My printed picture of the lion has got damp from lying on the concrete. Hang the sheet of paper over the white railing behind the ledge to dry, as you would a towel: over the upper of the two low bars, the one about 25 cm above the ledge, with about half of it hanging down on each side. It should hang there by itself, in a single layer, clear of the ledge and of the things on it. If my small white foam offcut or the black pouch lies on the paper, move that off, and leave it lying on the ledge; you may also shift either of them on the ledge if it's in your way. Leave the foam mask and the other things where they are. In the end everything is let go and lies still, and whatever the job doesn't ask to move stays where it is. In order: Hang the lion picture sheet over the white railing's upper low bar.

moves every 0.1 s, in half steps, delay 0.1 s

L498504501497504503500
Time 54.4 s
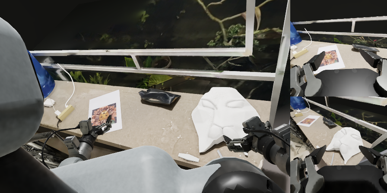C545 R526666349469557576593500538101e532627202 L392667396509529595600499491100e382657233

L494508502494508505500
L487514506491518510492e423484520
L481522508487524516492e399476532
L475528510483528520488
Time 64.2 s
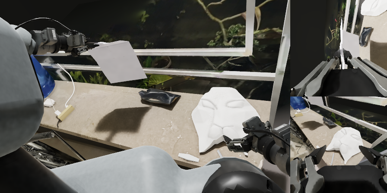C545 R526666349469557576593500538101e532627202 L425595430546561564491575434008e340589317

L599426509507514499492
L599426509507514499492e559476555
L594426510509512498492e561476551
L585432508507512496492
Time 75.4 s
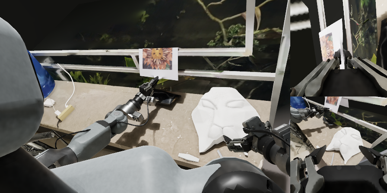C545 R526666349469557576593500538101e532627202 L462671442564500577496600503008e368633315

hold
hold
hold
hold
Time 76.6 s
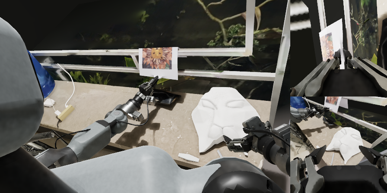C545 R526666349469557576593500538101e532627202 L461671443563500577496600504012e369633315

L500500500500500500521
L500500500500500500506
hold
hold
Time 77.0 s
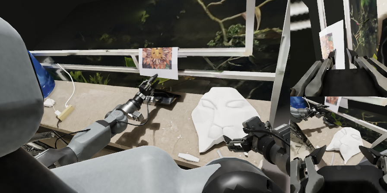C545 R526666349469557576593500538101e532627202 L461671443563500577496600504034e368633315

hold
L492496481
L486492462
L476474437
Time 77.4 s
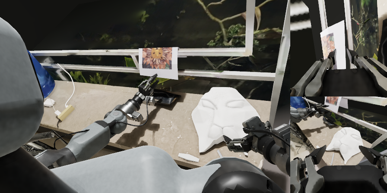C545 R526666349469557576593500538101e532627202 L459669440563499578496600504034e363632312

L474452422
L477426423
L485414426
L491428442
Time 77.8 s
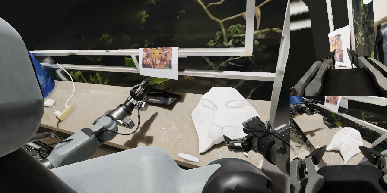C545 R526666349469557576593500538101e532627202 L453657426563500578496600503034e350629304

L495448457
L498478476
L499494490
L500504497
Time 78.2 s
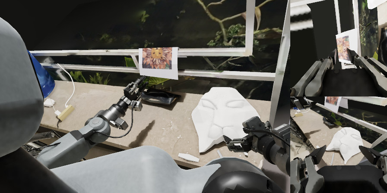C545 R526666349469557576593500538101e532627202 L453650421564499577497600504034e344626300

L500504497
L499504498
hold
hold
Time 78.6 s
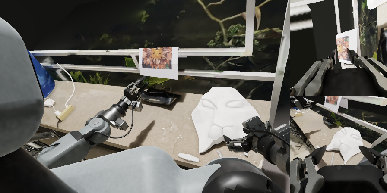C545 R526666349469557576593500538101e532627202 L453651421563500577496600504034e344626299

hold
hold
hold
hold
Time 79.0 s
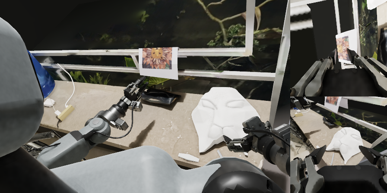C545 R526666349469557576593500538101e532627202 L453651421563499577496600504034e343626299

hold
hold
hold
hold
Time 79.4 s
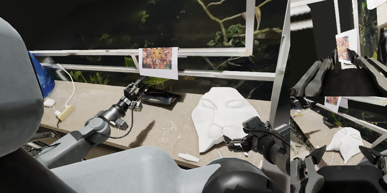C545 R526666349469557576593500538101e532627202 L452651421563500577496600504034e343626299

hold
hold
hold
hold
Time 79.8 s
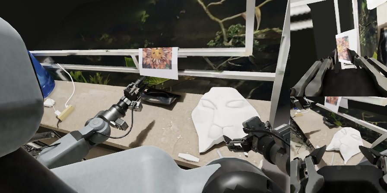C545 R526666349469557576593500538101e532627202 L452651421563500577496600504034e343626299

done
